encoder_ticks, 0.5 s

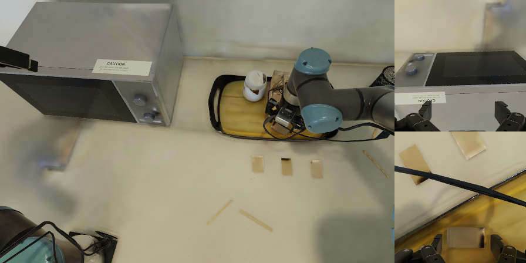R joints 101 -66 108 -132 -90 36, 529 -166 35, 0 0 -100, 42 91 0, 70. L joints 73 -126 112 -103 -81 -15, 375 466 430, 49 1 -87, 0 100 1, 88. Camera 96 4 778, 44 14 -89, 17 -98 -8
3193,1296,3275,550,1024,2453,70,2875,610,3320,873,1124,1880,88

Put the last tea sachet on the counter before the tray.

3191,1320,3281,520,1025,2453,70,2875,610,3320,873,1124,1880,88
